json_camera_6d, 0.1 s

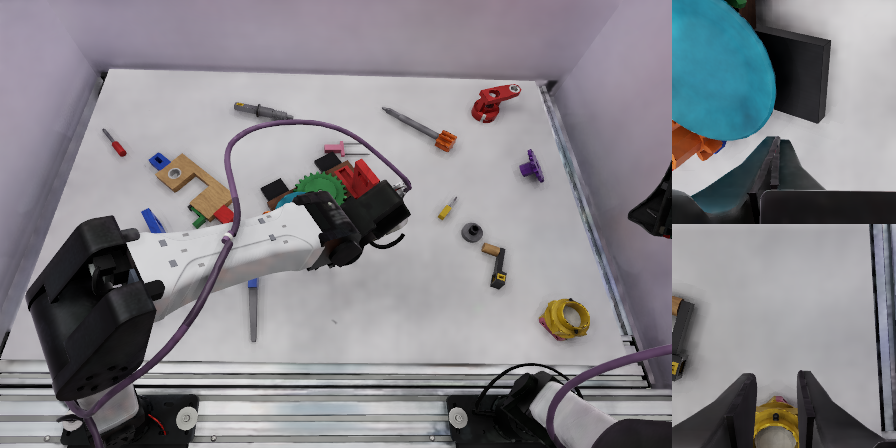R 438 -17 538, 3 -31 95, 100 7 -1, 18. L -26 21 688, -2 -12 99, 49 86 11, 0. Camera 704, 3 -46 -89
{"right": {"position": [0.438, -0.017, 0.538], "rotation": [0.066, -0.949, -0.310, 0.997, 0.071, -0.006], "gripper": 0.018}, "left": {"position": [-0.026, 0.021, 0.688], "rotation": [0.869, -0.492, -0.043, 0.494, 0.863, 0.110], "gripper": 0.000}}

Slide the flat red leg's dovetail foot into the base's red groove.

{"right": {"position": [0.438, -0.017, 0.538], "rotation": [0.066, -0.949, -0.309, 0.997, 0.071, -0.005], "gripper": 0.019}, "left": {"position": [0.021, 0.004, 0.686], "rotation": [0.840, -0.527, -0.131, 0.543, 0.819, 0.185], "gripper": 0.000}}
